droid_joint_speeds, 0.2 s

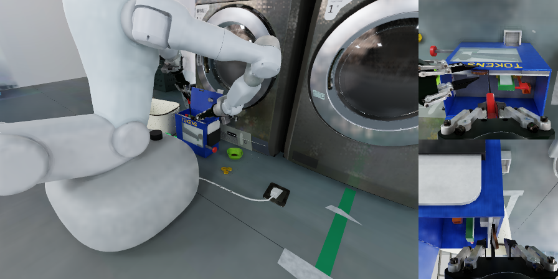R joints 10 51 -88 82 -123 -20 27, 404 42 250, -1 88 -47, -100 -1 0, 27. L joints -43 -52 94 -123 26 7 60, 403 82 355, 34 -8 -94, -2 100 -9, 12. Camera -395 -740 728, 67 56 -49, 64 -77 0

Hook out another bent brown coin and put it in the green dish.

[-0.03, 0.00, 0.01, -0.04, 0.01, -0.08, 0.03, 1.00, 0.00, 0.00, 0.00, 0.00, 0.00, 0.00, 0.00, 1.00]
